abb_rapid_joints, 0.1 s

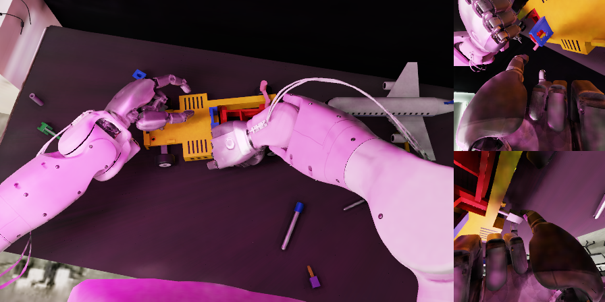R joints 94 -3 -52 57 -109 -34 37, 432 28 35, 9 5 -99, 9 -100 -4, 17, tips -45 -83 196, -44 -109 196, -26 -78 97, -6 -81 91, 13 -87 80. L joints 35 -48 37 87 -81 -14 -3, 521 136 136, 25 -78 -57, 94 33 -3, 43, tips -53 72 195, -53 125 195, -28 80 95, -8 83 91, 11 89 80. Camera 220 2 802, 30 5 -95, 16 -99 0
T_ROB_R: MoveAbsJ [93.6,-3.3,-52.4,57.4,-108.9,-33.7,37.0], vmax, fine, tool0;
T_ROB_R: g_MoveTo 17.1;
T_ROB_R: Set_thumb [-44.6,-83.5,196.3];
T_ROB_R: Set_index [-43.6,-109.2,196.2];
T_ROB_R: Set_middle [-26.1,-78.4,96.9];
T_ROB_R: Set_ring [-6.4,-81.1,91.3];
T_ROB_R: Set_little [12.7,-87.2,79.9];
T_ROB_L: MoveAbsJ [35.0,-47.6,36.7,86.9,-81.2,-14.0,-3.2], vmax, fine, tool0;
T_ROB_L: g_MoveTo 43.1;
T_ROB_L: Set_thumb [-53.0,72.3,194.6];
T_ROB_L: Set_index [-53.2,125.2,195.0];
T_ROB_L: Set_middle [-27.8,80.4,94.6];
T_ROB_L: Set_ring [-8.5,82.8,90.7];
T_ROB_L: Set_little [10.7,88.9,80.4];

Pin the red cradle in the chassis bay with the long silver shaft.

T_ROB_R: MoveAbsJ [93.2,-3.0,-52.2,56.2,-108.5,-33.8,37.7], vmax, fine, tool0;
T_ROB_R: g_MoveTo 0.0;
T_ROB_R: Set_thumb [-44.7,-83.2,196.4];
T_ROB_R: Set_index [-43.7,-109.6,196.4];
T_ROB_L: g_MoveTo 45.6;
T_ROB_L: Set_index [-53.2,125.1,195.0];
T_ROB_L: Set_middle [-27.8,80.4,94.7];
T_ROB_L: Set_ring [-8.5,82.8,90.6];
